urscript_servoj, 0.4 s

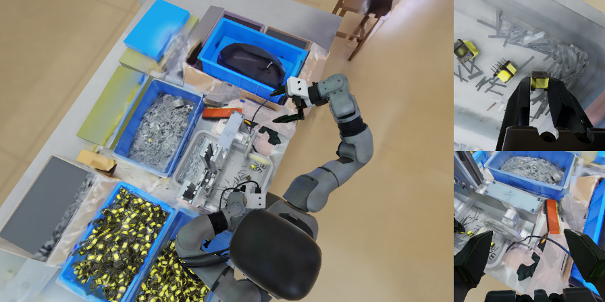R joints 38 -67 -83 -4 43 43 86, 173 -341 263, 68 43 -59, 52 -85 -3, 82. L joints -99 9 -99 -25 -26 58 -41, 122 -66 23, -7 -13 -99, -47 88 -8, 18. Camera 146 -6 853, 13 -23 -96, -86 -50 0
servoj([0.6570, -1.1746, -1.4407, -0.0770, 0.7592, 0.7519, 1.5001]) # right
rq_move(0) # right
servoj([-1.7253, 0.1616, -1.7306, -0.4364, -0.4451, 1.0063, -0.7153]) # left
rq_move(200) # left

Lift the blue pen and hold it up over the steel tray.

rq_move(206) # right
servoj([-1.7297, 0.1518, -1.7302, -0.4269, -0.4485, 1.0082, -0.7231]) # left
rq_move(167) # left
